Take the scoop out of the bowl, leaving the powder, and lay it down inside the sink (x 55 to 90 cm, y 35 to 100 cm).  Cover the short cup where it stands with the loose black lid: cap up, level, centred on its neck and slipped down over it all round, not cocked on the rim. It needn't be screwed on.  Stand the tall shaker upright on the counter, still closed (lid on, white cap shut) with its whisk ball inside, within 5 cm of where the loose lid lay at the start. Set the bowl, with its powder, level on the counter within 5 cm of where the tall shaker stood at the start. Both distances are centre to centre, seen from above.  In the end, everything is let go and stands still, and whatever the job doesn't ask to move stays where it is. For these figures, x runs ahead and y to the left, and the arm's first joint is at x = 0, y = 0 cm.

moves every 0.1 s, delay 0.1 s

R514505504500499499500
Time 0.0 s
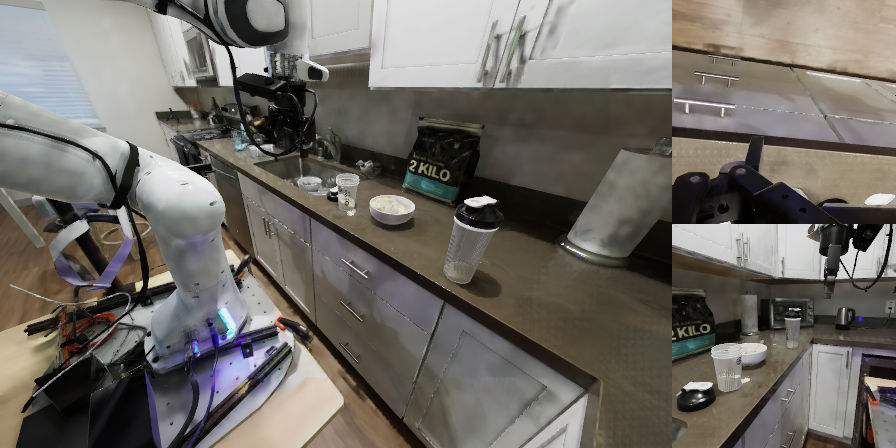C531 R466540411493599513424486564088e388477316

R527509509
R538513512499497498500
R546516513498496498500
R551515513497496498500
R551513513497496498500
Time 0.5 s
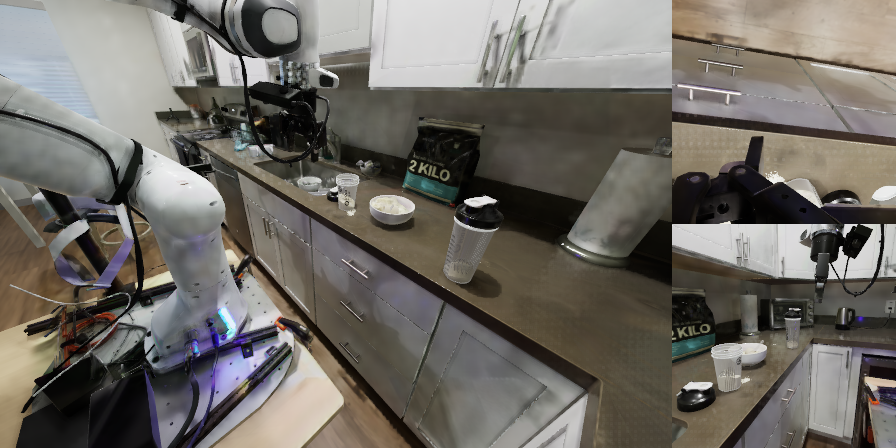C531 R474544414495599514423487563088e393473320

R552511514497496498500
R553511514497496498500
R552511514498496498500
R553512514498496498500
R554512514497496497500
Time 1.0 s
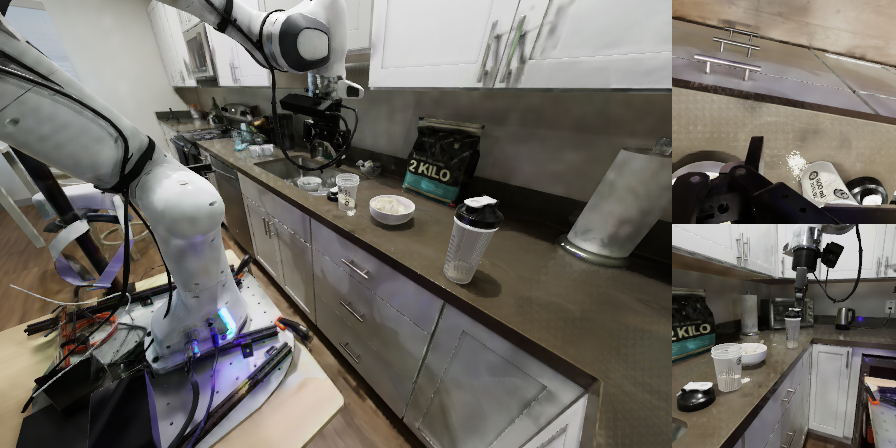C531 R490550419496599513421489560088e404466331

R553512513497496497500
R553512514497496497500
R554512514497496497500
R553512513498496497500
R554512513498495497500
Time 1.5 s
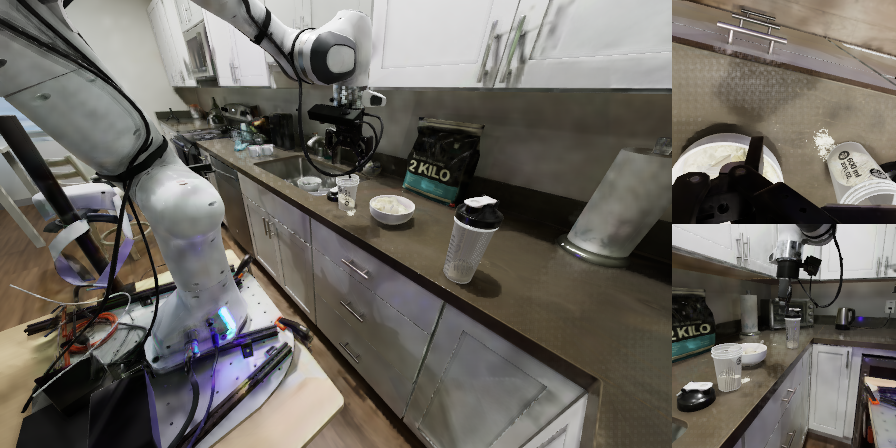C531 R506555425499599511419492558088e416462343

R554513514498495497500
R553512514497495498500
R554513515497496498500
R554513515498496497500
R552512514498496497500
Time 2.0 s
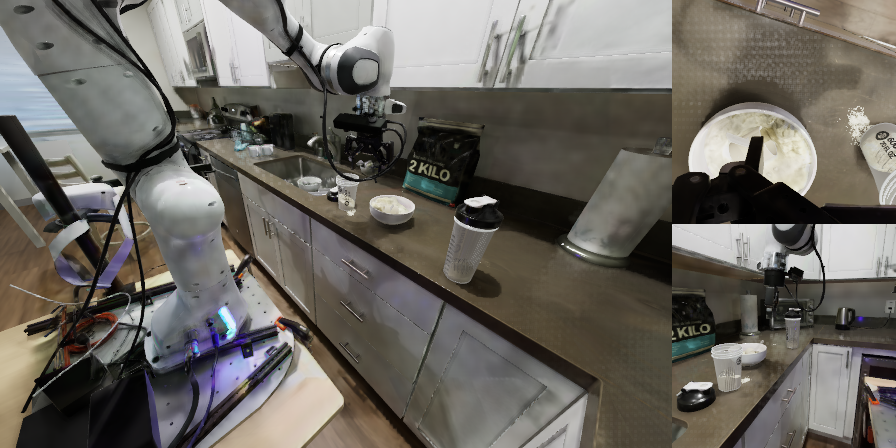C531 R522560429501600510416495554088e428462354

R540509511498497498500
R535506510499497498500
R531504509499497498500
R528503508500497498500
R526502507
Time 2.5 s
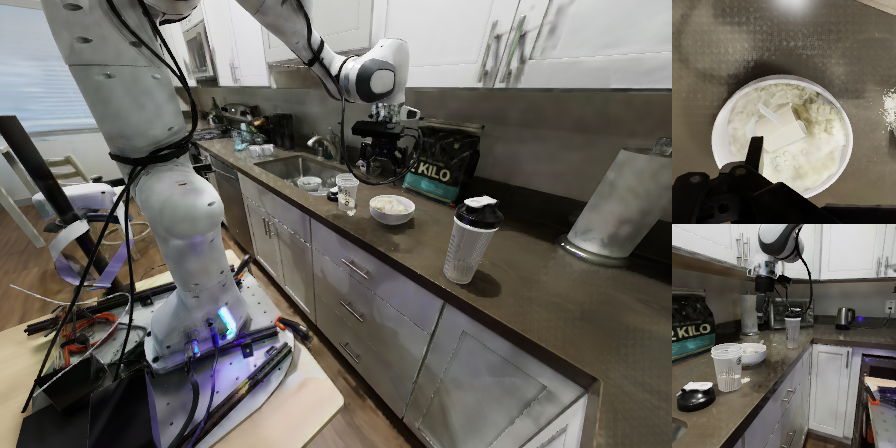C531 R534565433503600508415498552088e437464363

R523502506
R520502505
R518501505
R517501506500498500500
R517501506
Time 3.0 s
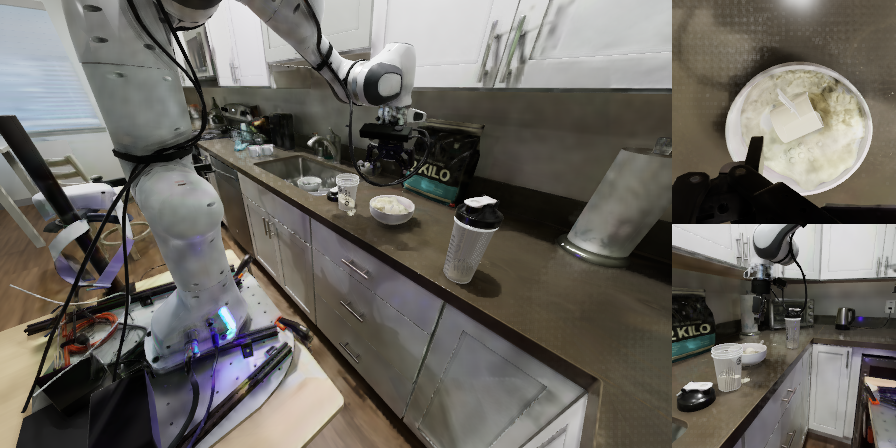C531 R539566434504600507414500551088e441465366

R515500506
R512500504
R509499503
R507498502
R505497501
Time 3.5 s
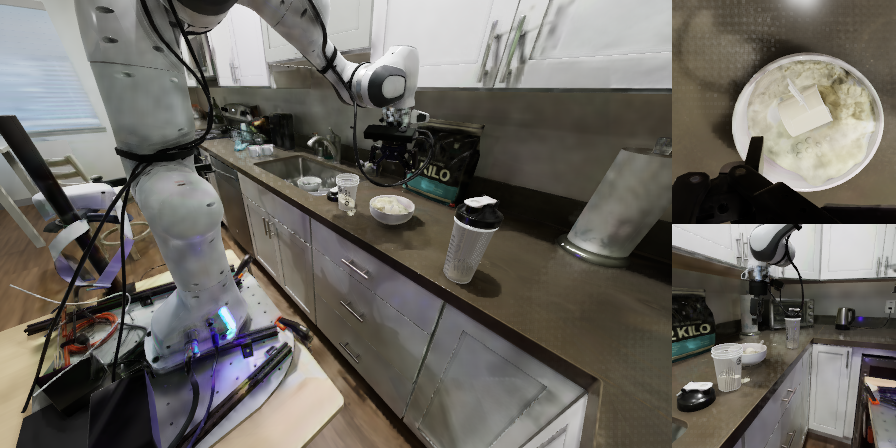C531 R542567436504600506414500551088e443466368

R505497501
R504497500
R502498500
hold
hold
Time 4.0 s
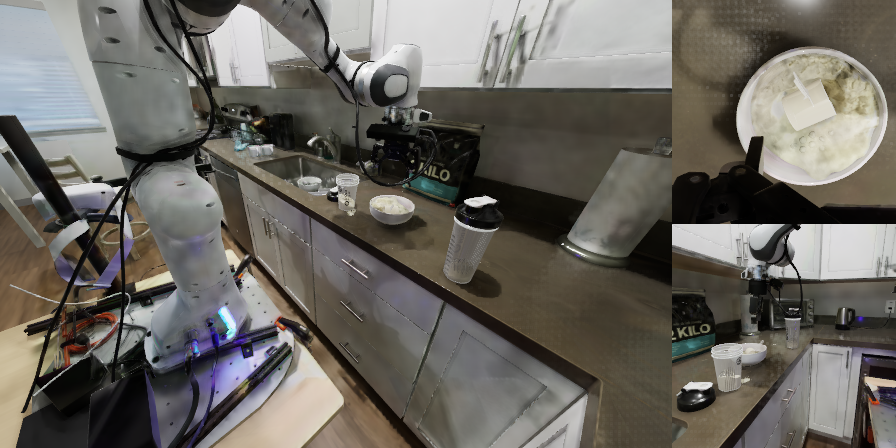C531 R544566436504600508413500550088e444466369

hold
hold
hold
hold
R500508498502493499486
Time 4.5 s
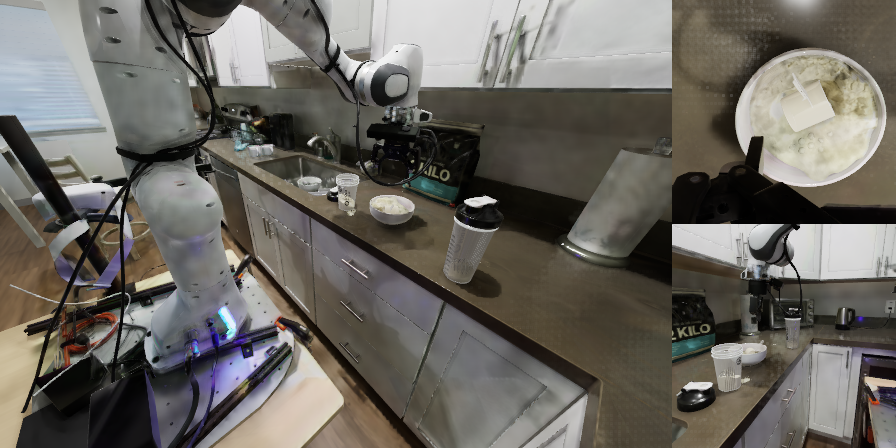C531 R543566436503600507413499550088e444467369

R501515495504485498486
R503522493506480498475
R504527490507477497484
R504529489507477496473
R504529489507476496481
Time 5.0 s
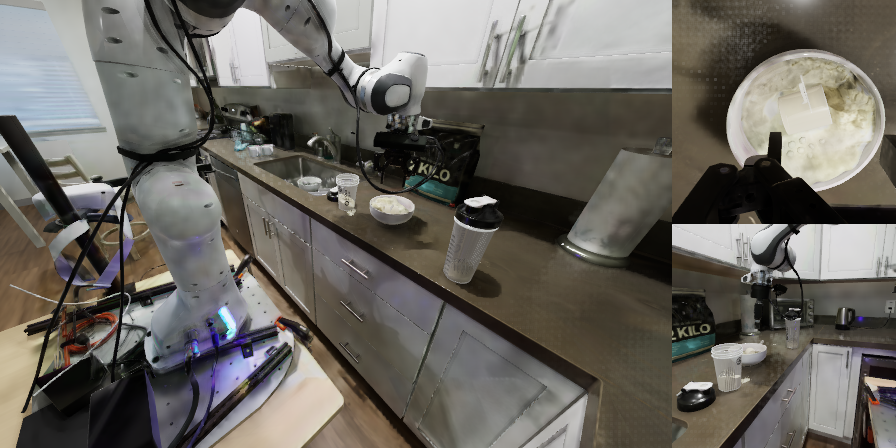C531 R544573434501599514404497528058e446467369

R502529491506477496477
R502527492506479496486
R501521495505484496488
R501518497503491496500
R500515498502496497500
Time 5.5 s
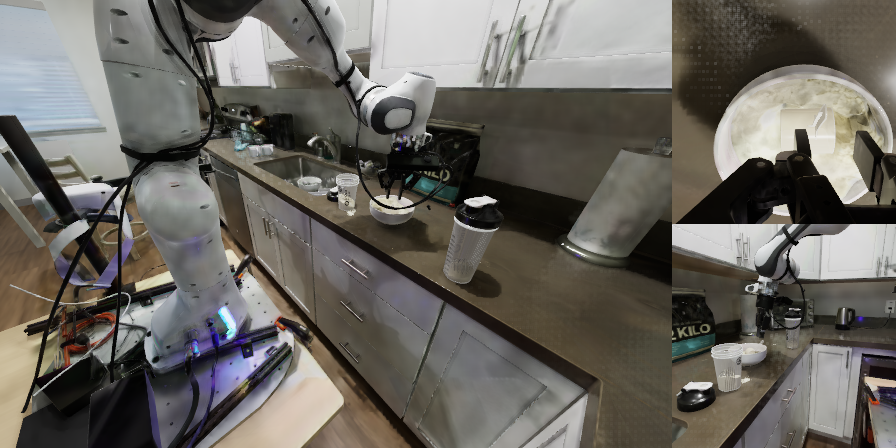C531 R545581431498598520400497505035e449468370

R499514499501498497500
R499513499
R500513498
R500512498
R500512498
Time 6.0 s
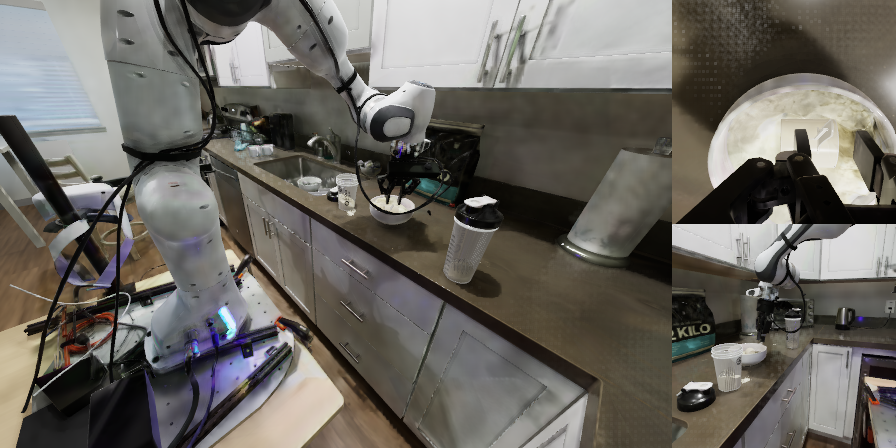C531 R545585431498598520400498502035e450469371

R499510498
R499507499
R499505499
R499503499
R499502499
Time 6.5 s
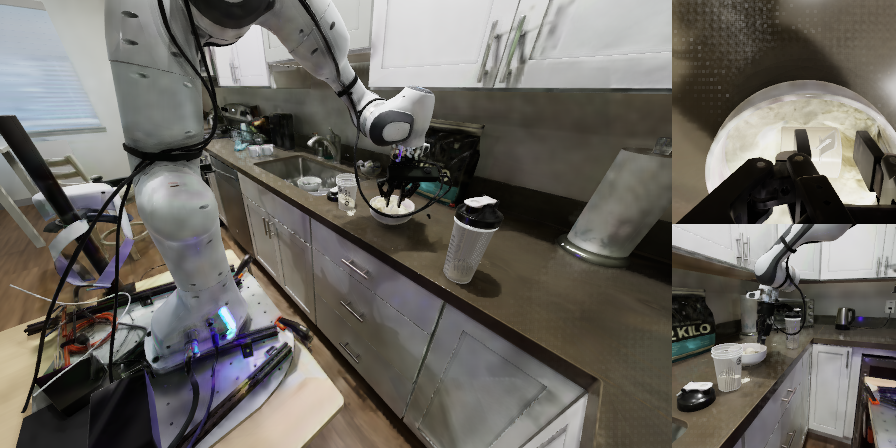C531 R545587431498598520400498502035e451470371

R499502499
R498502499
R498500499501501499465
R498498499501501499465
R498497499500500500468
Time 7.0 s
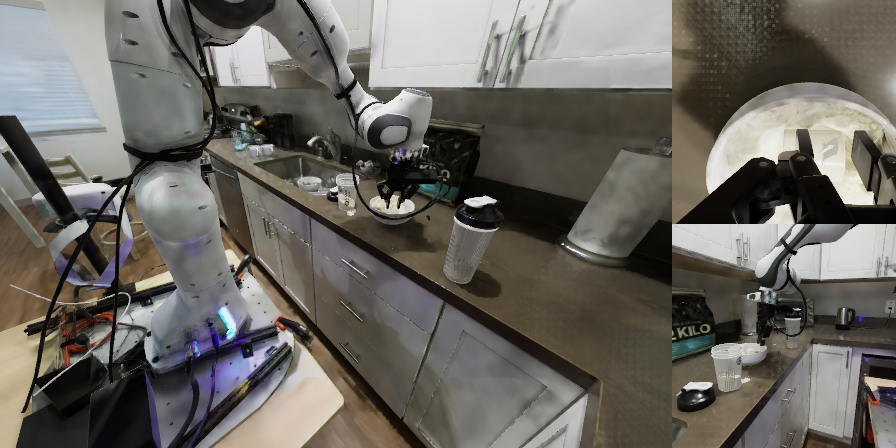C531 R546589431500598521400499502028e451470371

R498496499500500500477
R498496500500500500486
R498497499500500500495
hold
hold
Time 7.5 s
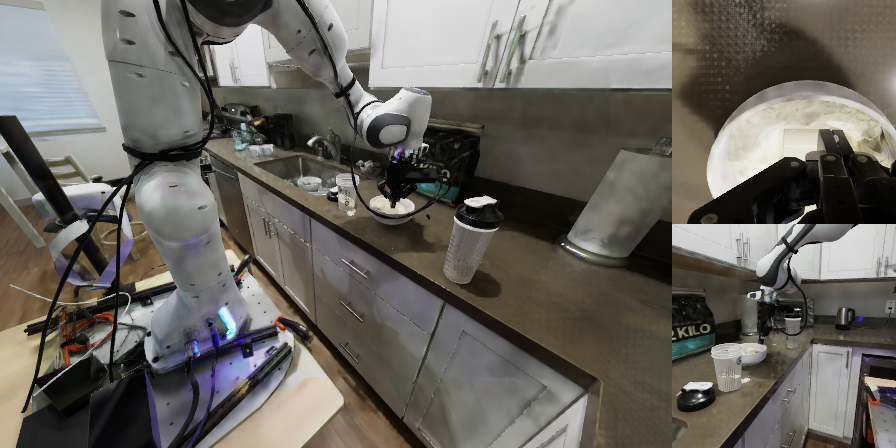C531 R545588431501598521400500503003e450469370

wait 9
R500479500
R500457500
R497436503
R496423506
R488423514499503500497
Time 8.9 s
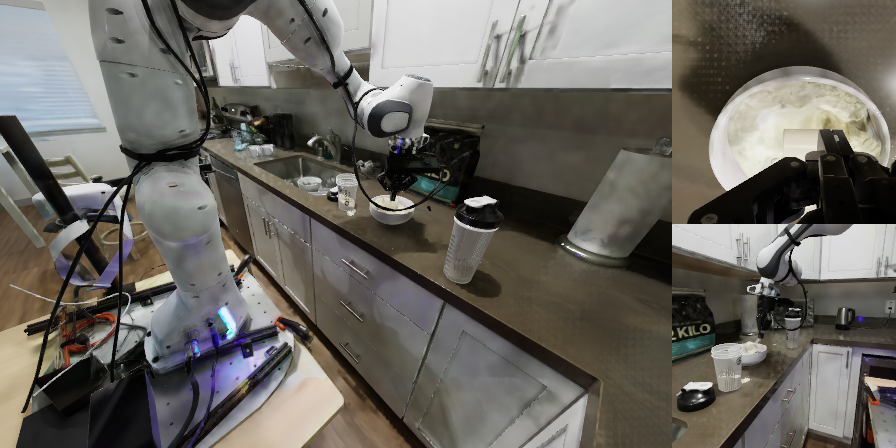C531 R544578431500598521400499501003e447467368

R481429522499504500497
R474448530498508500497
R471463534497510501497
R471475534496512501497
R471485535496512501497
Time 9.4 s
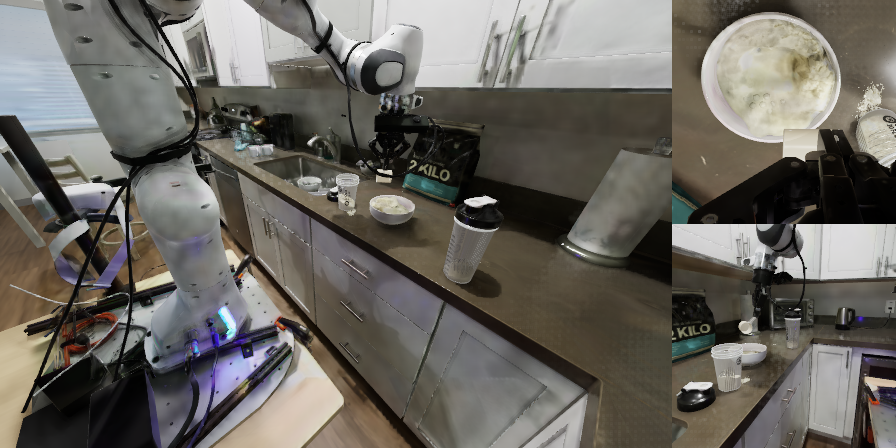C531 R535556439501598521400499508003e437464362

R472490535496512501497
R472493536496512501497
R471494536496512501497
R471494536497512500497
R471494536497511500497
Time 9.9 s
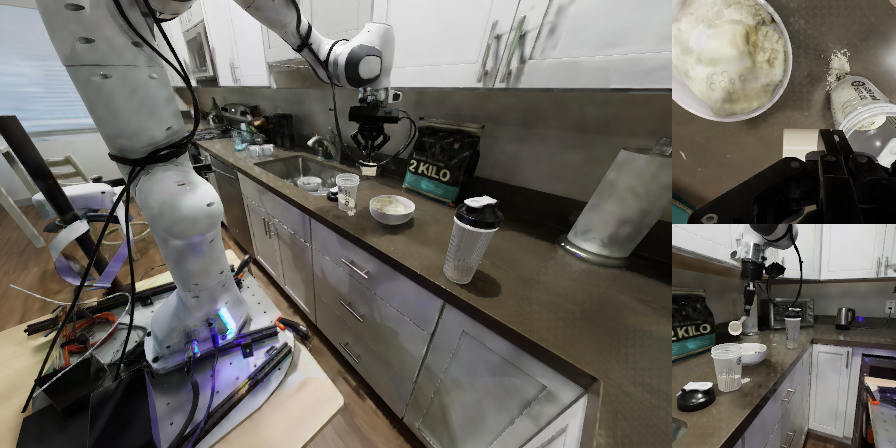C531 R523554452501599517402498521003e434463363

R471494536497511500497
R471494537497511500497
R472495537497511500497
R472496538497511500497
R472497540497512500497
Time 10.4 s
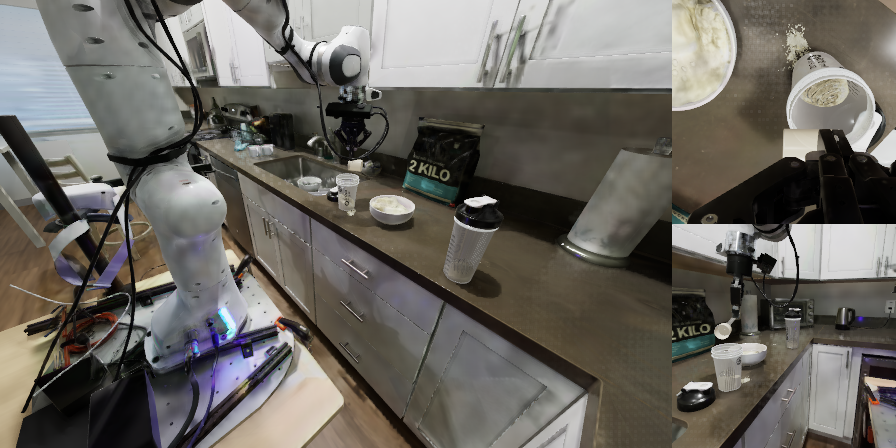C531 R510553464502599514405498532003e432463365

R473498541496511501497
R474499542496511501497
R475500543496511501497
R475500544497511501497
R475501544497511500497
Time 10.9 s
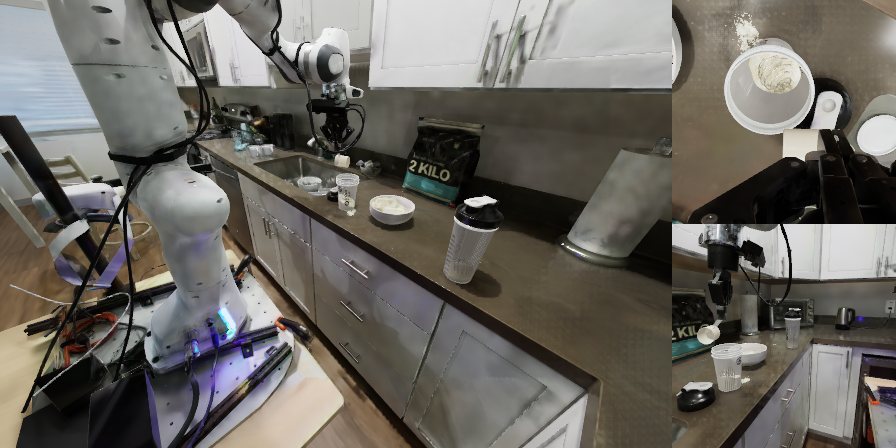C531 R497553477503599510410498544003e432464369

R474500544497511500497
R475500542496511500497
R483500534497509501497
R487500531497508501497
R491501528498507500497
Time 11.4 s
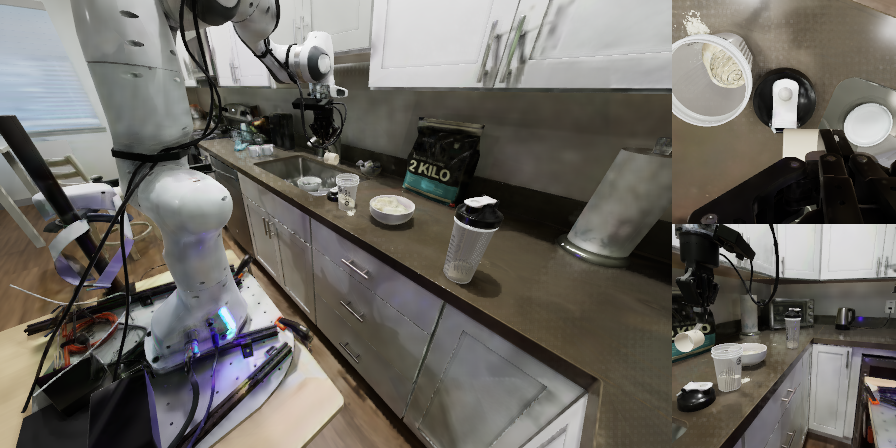C531 R485553488503600507415498553003e433466376

R492500526498506500497
R491501524498505500497
R492500522498505500497
R494500520498504500497
R496500518498504500497
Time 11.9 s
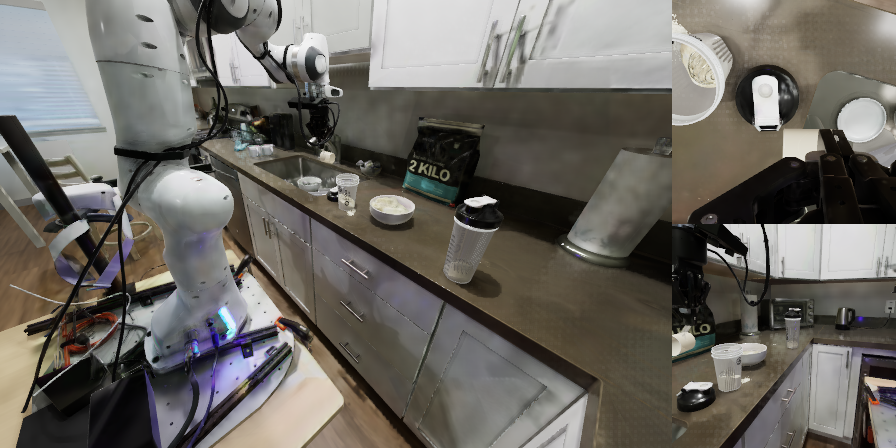C531 R481552494503600506418499558003e434467380

R496501517498504500497
R496501517498504499497
R496501517499503499497
R497501515
R499501512
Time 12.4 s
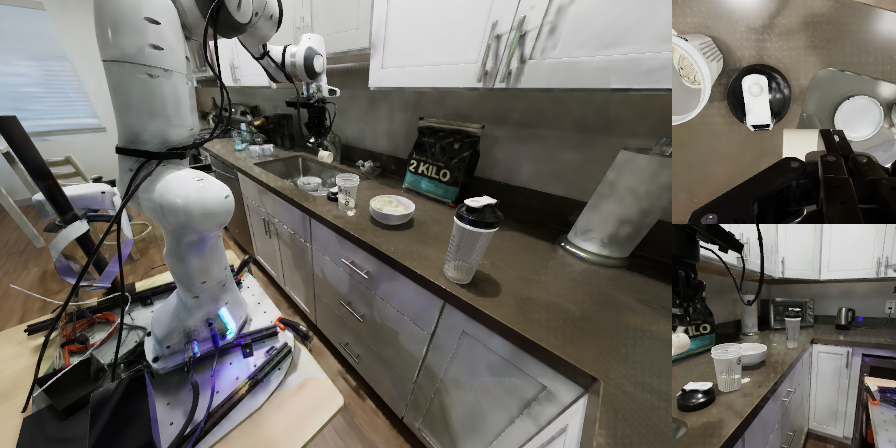C531 R479552497503600505420499560003e435468382

R501501511
R502501510
R502501510
R502501510
R501501509
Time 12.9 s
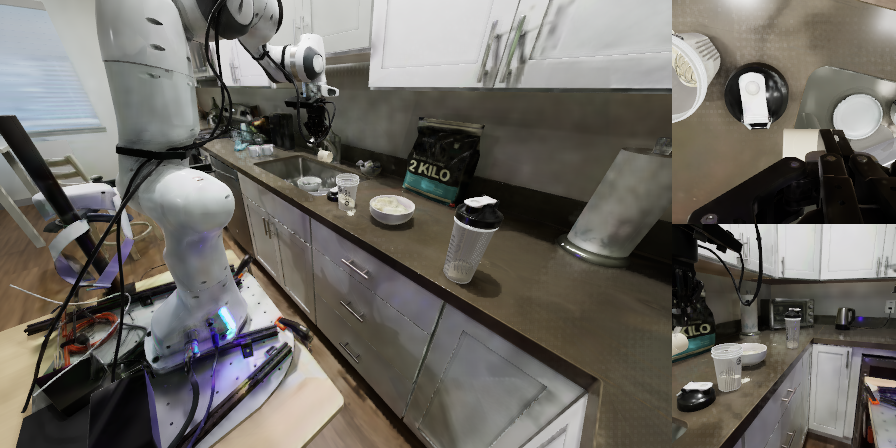C531 R478552498503600505420499560003e435469382

R501501506
R501501503
hold
hold
R500499498
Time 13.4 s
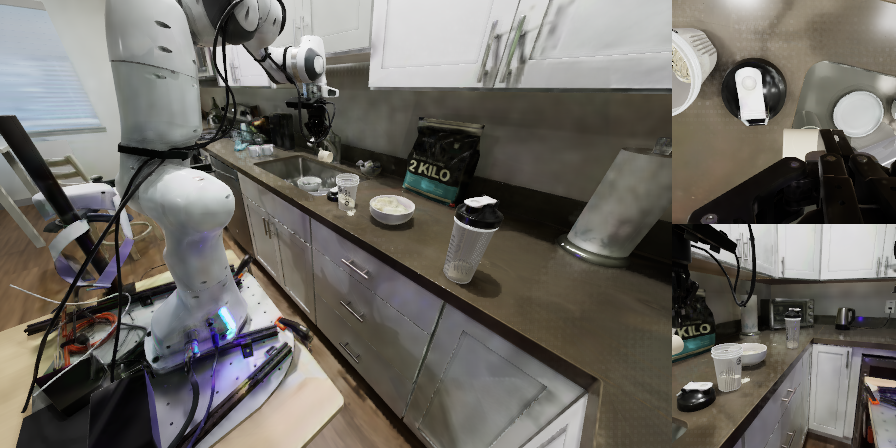C531 R479553500503600504421500561003e436470385

R500499498
R500499498
R500499498
R500499498
R500499498
R500499498
R499499498
R499499498
R499499498
R496509509
R494520520
R492530530501499500497
R495528530
R497531536
R498532540503500500497
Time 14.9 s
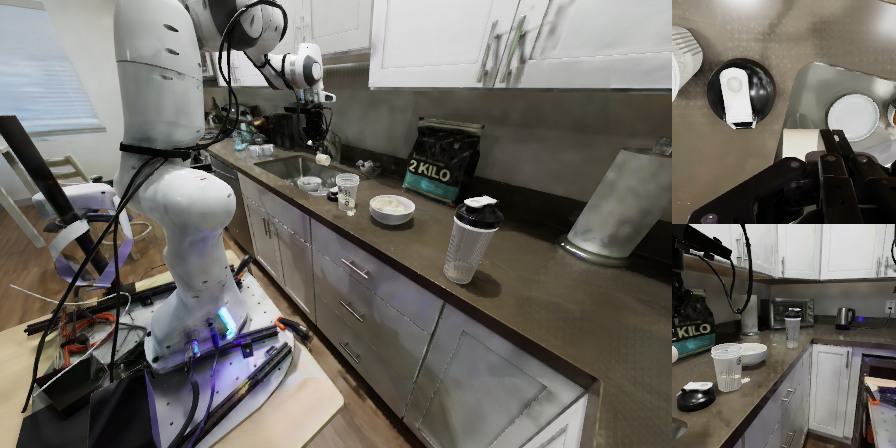C531 R475558504503600504420500560003e437472389

R497534546504499500497
R498527539504500500497
R497529540504500500497
R497530542504500500497
R495533546504499500497
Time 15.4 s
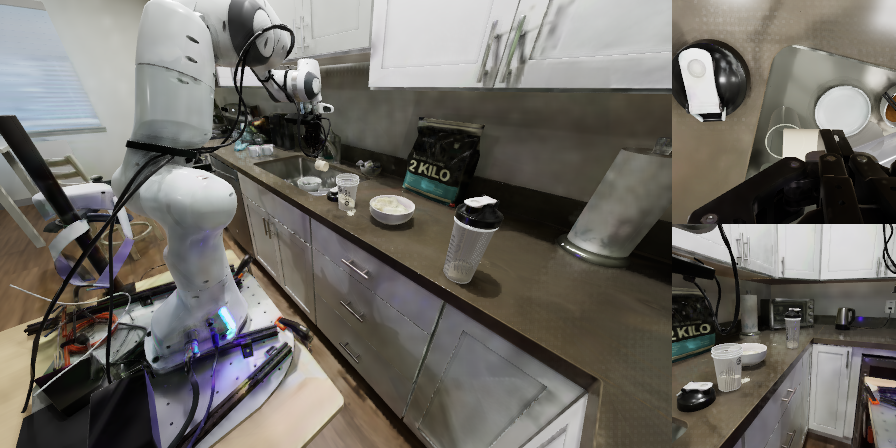C531 R473568514503600505420499559003e439478397

R497527538503499501497
R497530539503500501497
R497532541504500501497
R496536545505500500497
R497529537504500500497
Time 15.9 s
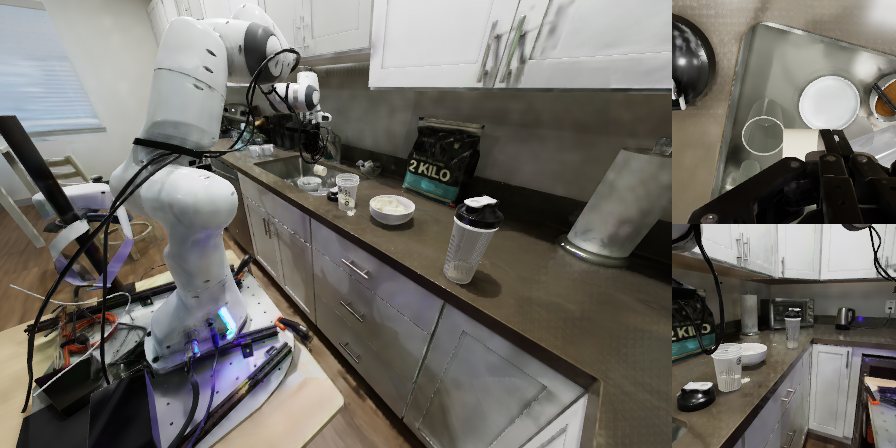C531 R470578525503600508418498558003e441486406

R497533536504500500497
R498536536504500500497
R498541539504499500497
R500534532504500500497
R500538531503500501497
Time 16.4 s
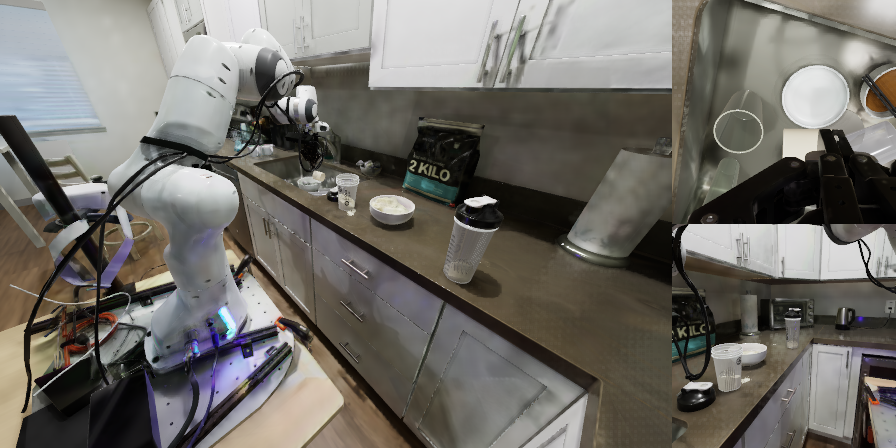C531 R468590534503600509417497556003e442494413

R501541529503501500497
R501542529503501500497
R502548527503501500497
R502552525503501500497
R503551522503501500497
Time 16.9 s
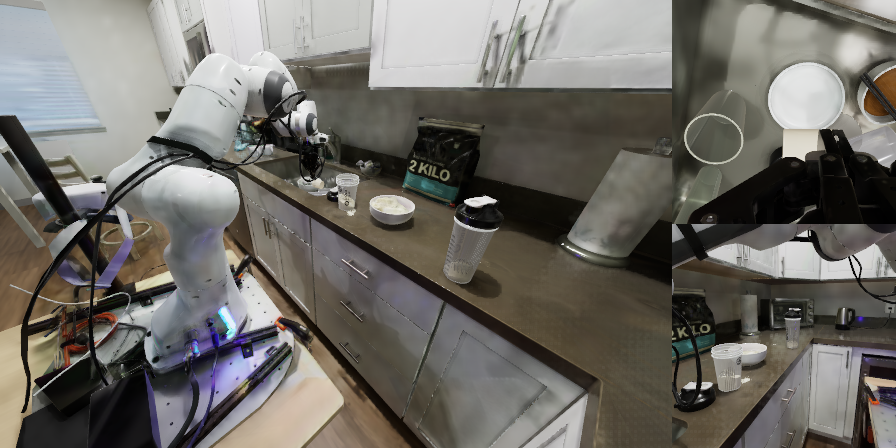C531 R466602539502600509417497556003e442503419

R503552520503502500497
R504553518503502500497
R504551517503502500497
R504548516503501500497
R504543516503501500497
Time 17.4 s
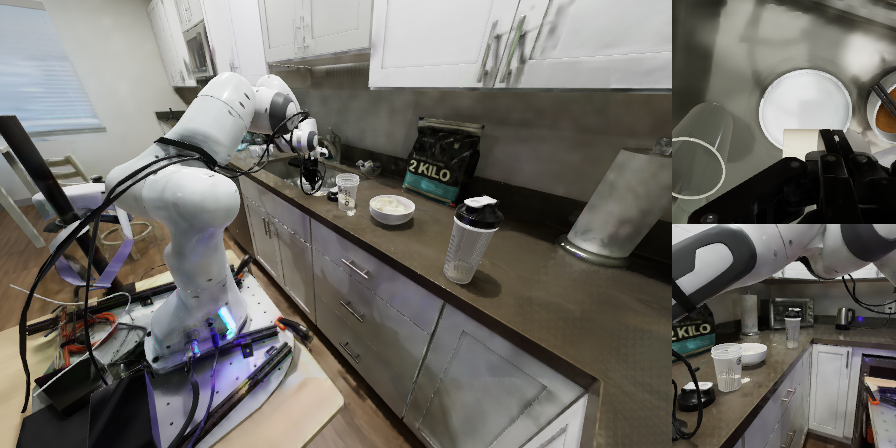C531 R466619542502600509417496556003e443514424

R504537515503501499497
R504532514503501499497
R504523513503501499497
R504520512503502500497
R505517511503502500497
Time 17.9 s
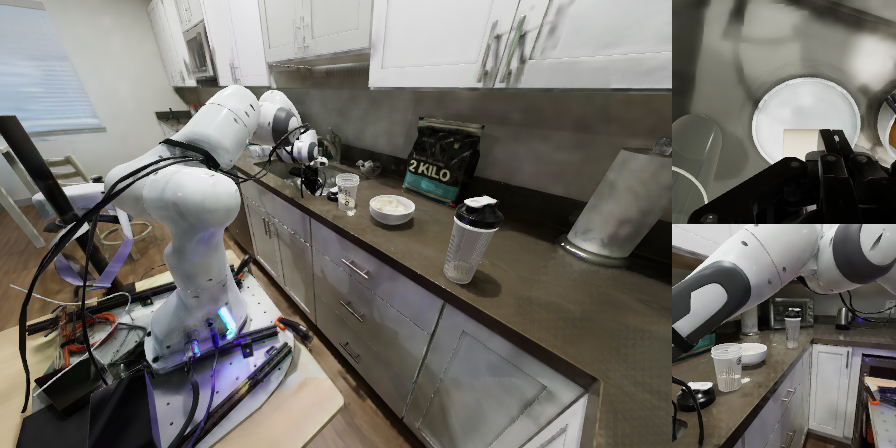C531 R465630543502600509417497556003e443522427

R505517509503502500497
R505518509503502500497
R504518508503502500497
R504518508
R504518508
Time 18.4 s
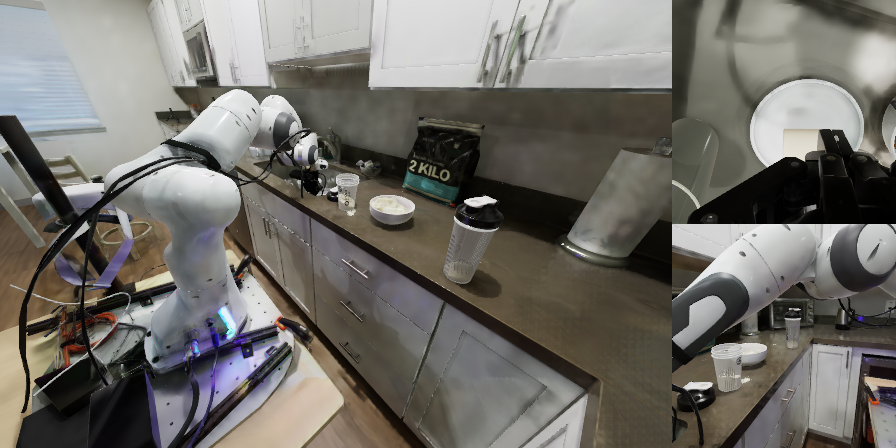C531 R466633544502600510417497556003e443525428

R504515508
R504512508
R504509508
R504507508
R504507506502501500532
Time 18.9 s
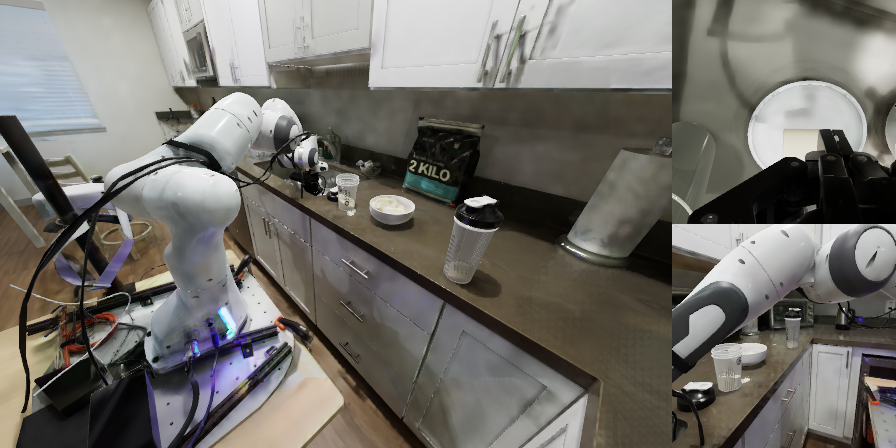C531 R466636544503599510417496556003e443527428

R503505504501501500532
R502503502501500500531
R501501501500500500522
R500499500500500500513
R500498499500500500505
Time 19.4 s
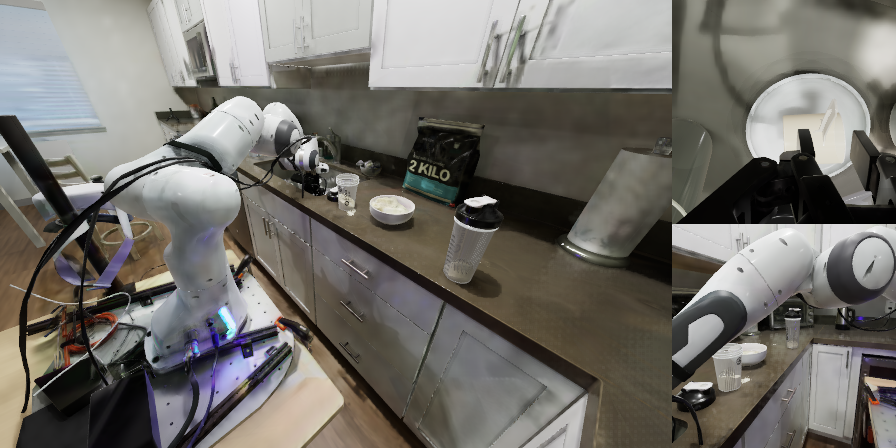C531 R467638546503599512418495557033e443529429

R499499498
R499499498
R499499498
R499499498
R499499498
R499499498
R499499498
R499499498
R499499498
R499499498
R499499498
R499499498
R500499498
R500498499
hold
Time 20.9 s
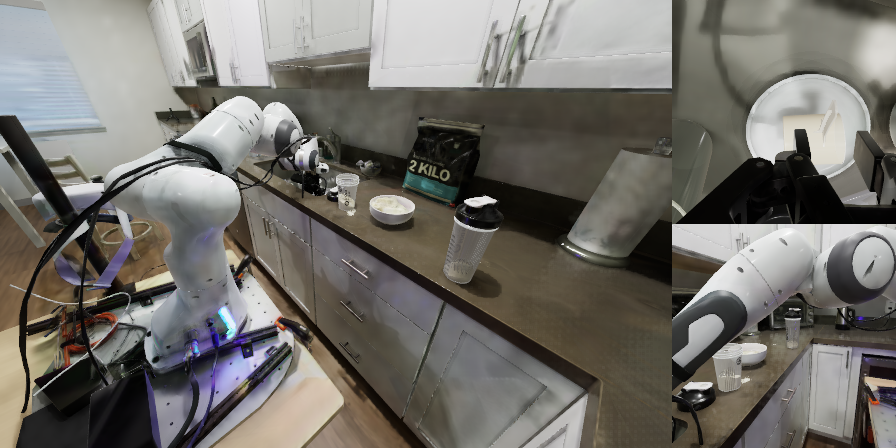C531 R467638546503599512418495557035e443529429

hold
hold
hold
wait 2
R501478498500500500506
R502456495500500500506
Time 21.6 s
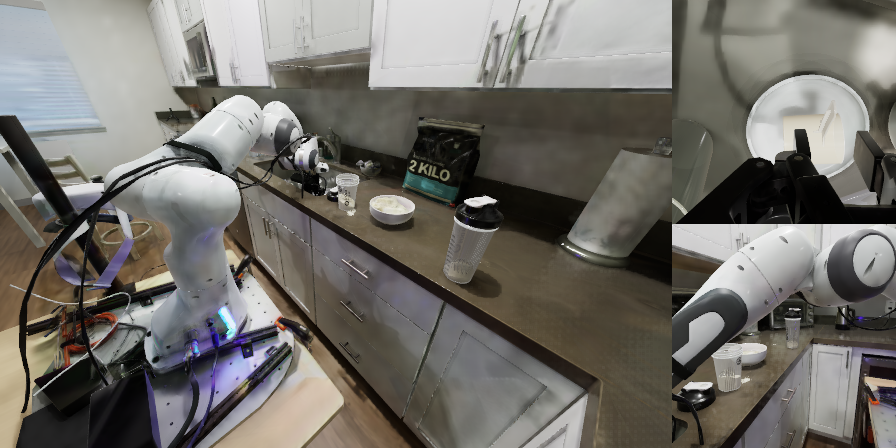C531 R467637546503599512418495557036e443527428

R503435492500500500511
R502423488499500501506
R501421482497500501511
R500423478497500502506
R504429471497500503512
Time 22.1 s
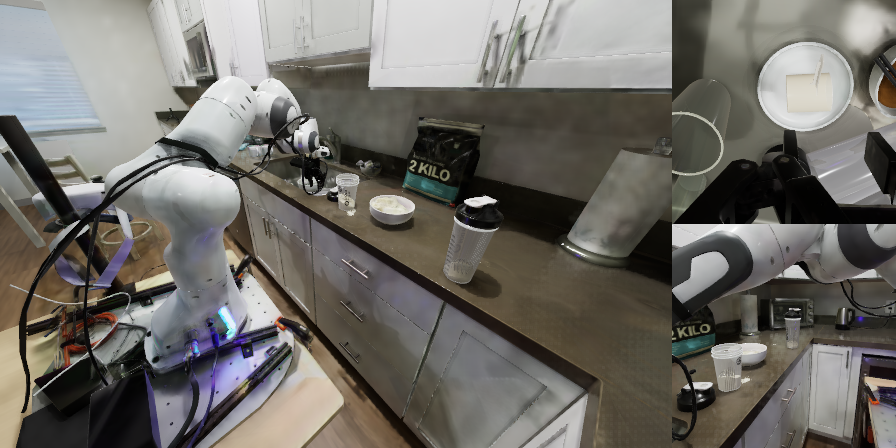C531 R469611545506599514418496557054e443512423

R508434466497499503507
R516445455495498504514
R522453448494497505508
R524468447493496506513
R523479450494496506506
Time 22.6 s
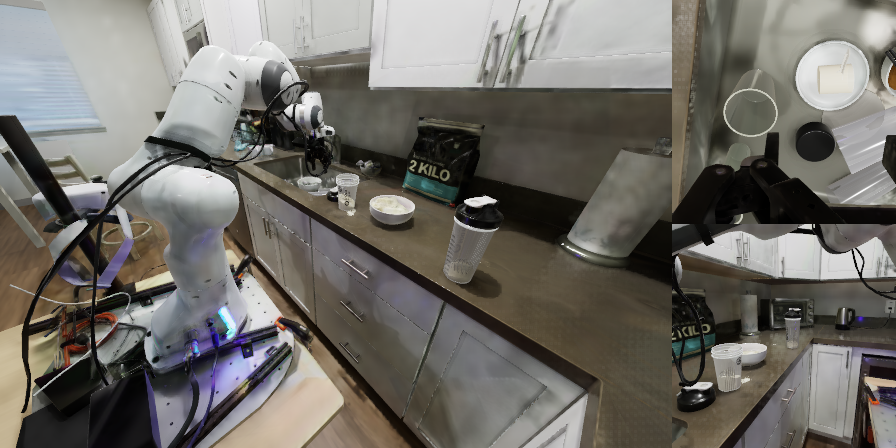C531 R478591534507599511419499558070e444497415

R520487454495496506505
R518492457495495506506
R517494459496495505506
R517493462496495505505
R510493472497496505500
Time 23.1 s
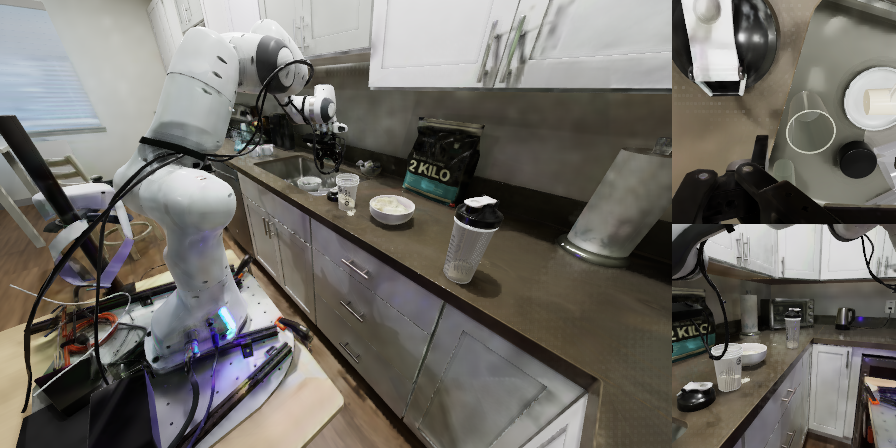C531 R490586518505600505418501557082e447488406

R507493476498496505506
R505494480498497505506
R504494482498497505505
R504494485499497504500
R503494488499496504500
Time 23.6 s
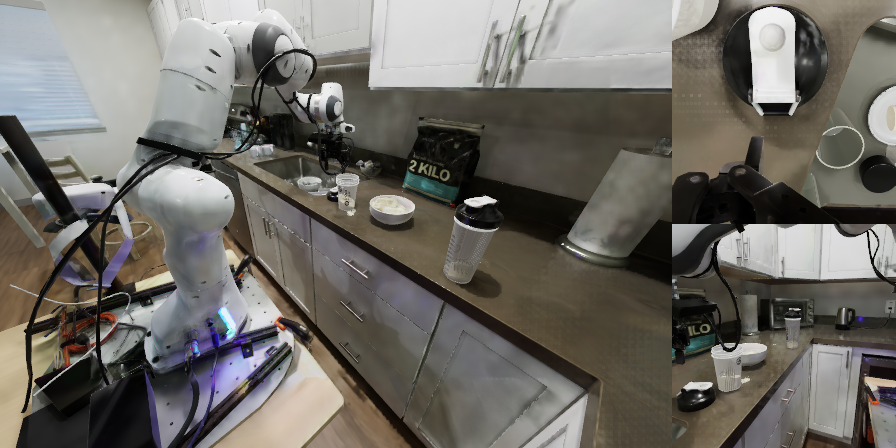C531 R496585509504600502418502556088e448485402

R502495490499496504500
R501495492499497504500
R501495493499497504500
R501495493500497504500
R501495493500497504500
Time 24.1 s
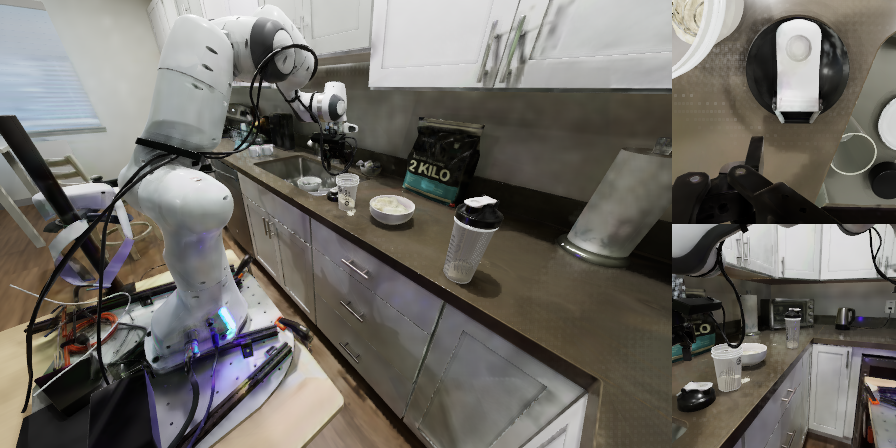C531 R499585505503600500417503556088e449484400

R499495495500497504500
R497495498500497504500
R496495501500497504500
R495496502500497504500
R495496502500498504500
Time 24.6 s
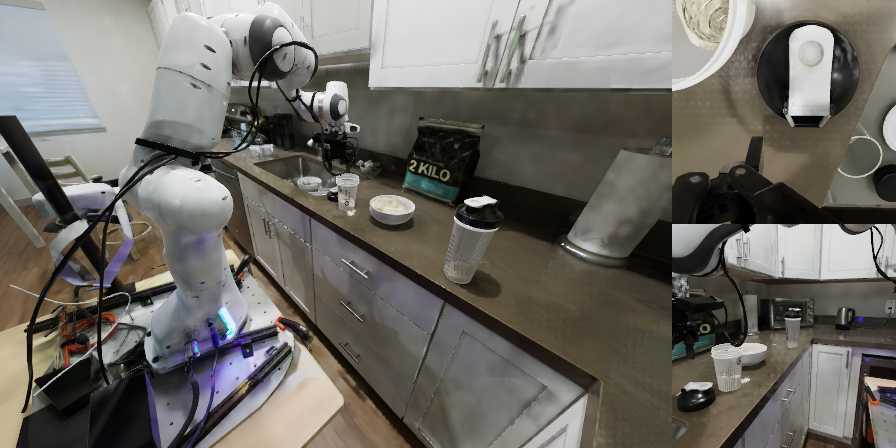C531 R500585503503600500417503555088e449483399

R495496502500498504500
R497496502500498503500
R499496503
R501497503
R501499503
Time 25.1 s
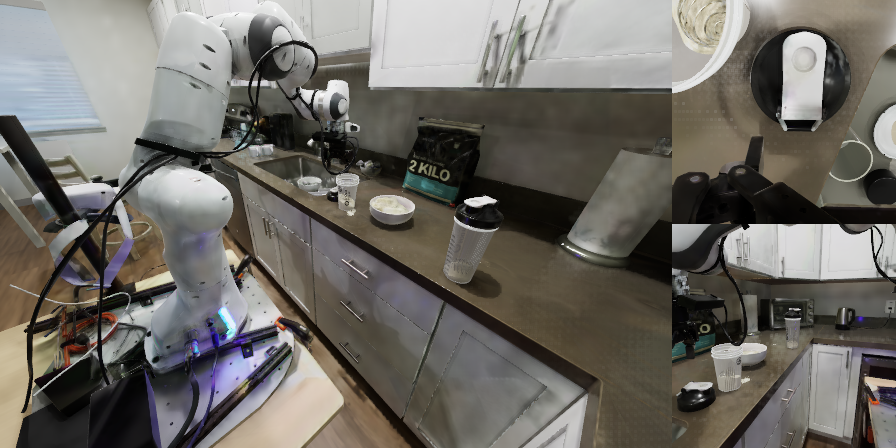C531 R498584503500600500416500554088e449483399

R501501503
R501502502
R501503502
R501503502
R501503502
R501503502
R501502502
R501501502
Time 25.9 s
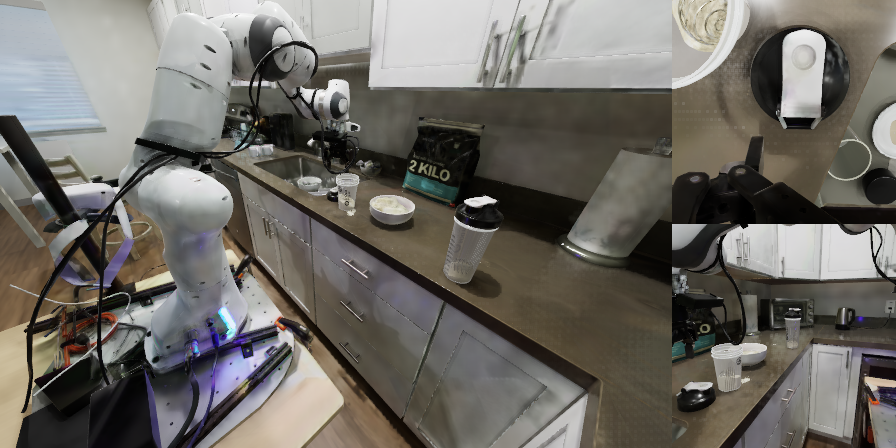C531 R498583503500600500416500554088e449483399

hold
hold
hold
hold
hold
R502513496500500500466
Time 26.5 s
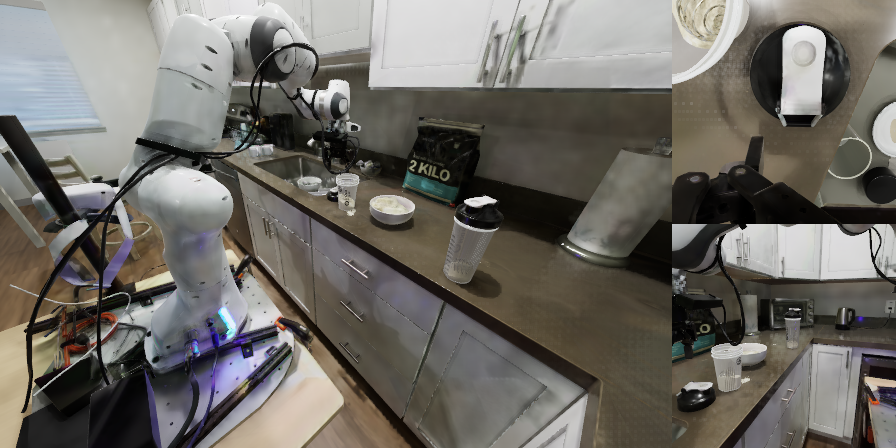C531 R499584504500600500416500554088e449484400

R505523493500500500466
R506530491500500500469
R507531491501500500478
R505525493502499499487
R503520495
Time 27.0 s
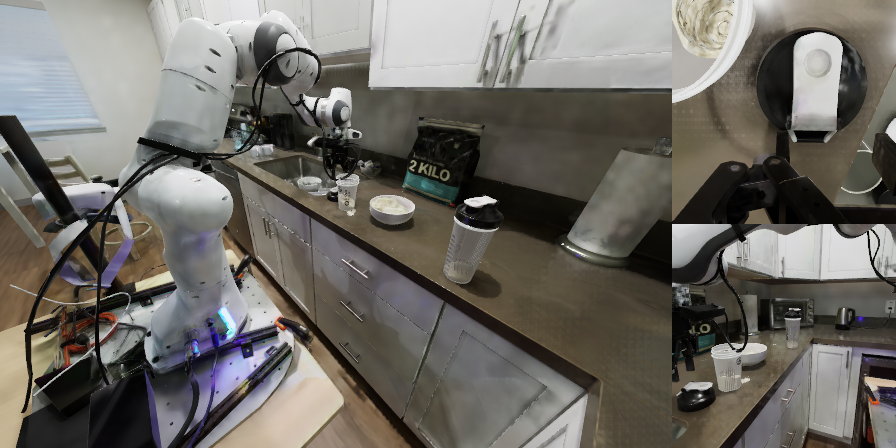C531 R500591502499600498416500554056e450485401

R502515496
R501512497
R501511497
R502511497
R502512497
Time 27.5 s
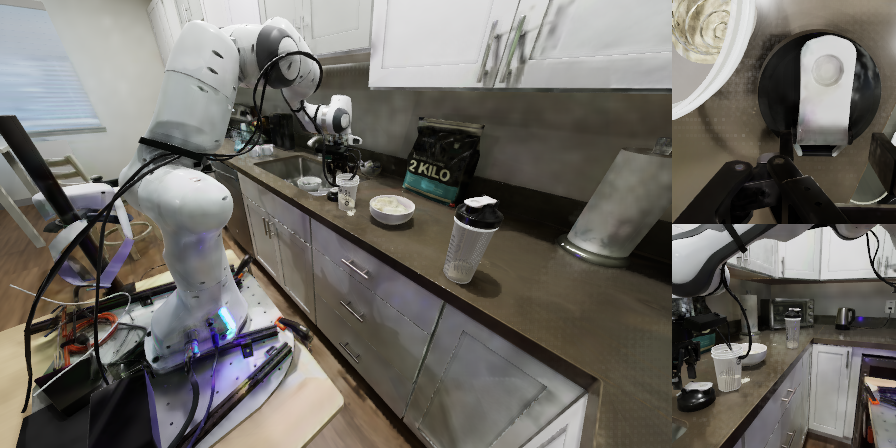C531 R501596501499600498416500554054e451487402

R502512497
R502510498
R501507498
R501504498
R501502498
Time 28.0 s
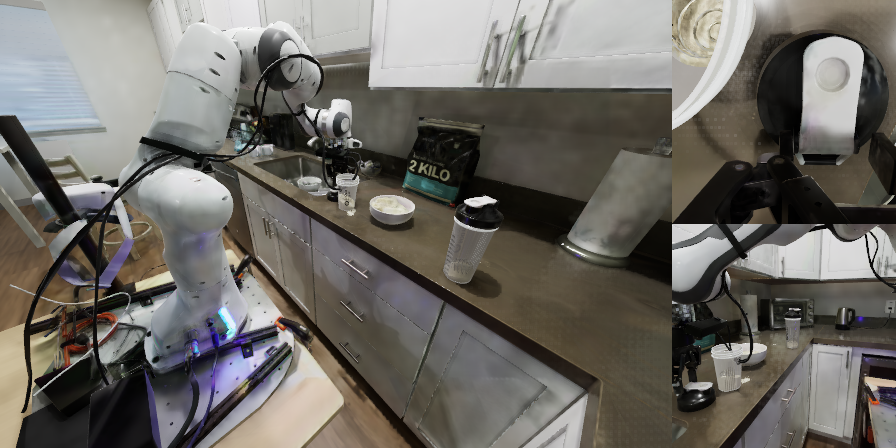C531 R501599501499600498416500554054e452487403

R501501498
R501501498
R501501497501499499460
R501500496501500500460
R500498496500500500460
